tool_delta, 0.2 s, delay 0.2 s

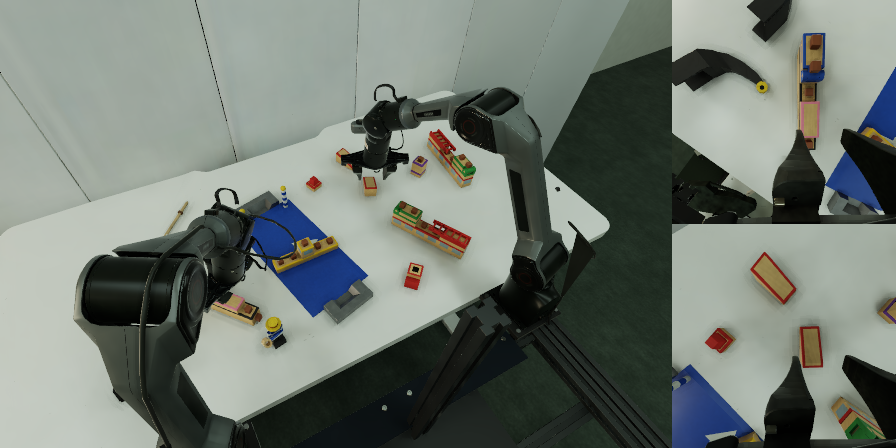R 95 736 767, 0 97 26, 100 -1 3, 57. L -215 698 409, -23 97 10, 38 -1 92, 50. Camera 804, 0 78 63, 100 0 0

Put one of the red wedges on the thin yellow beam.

R500498538500500499501 L572456476494498483501
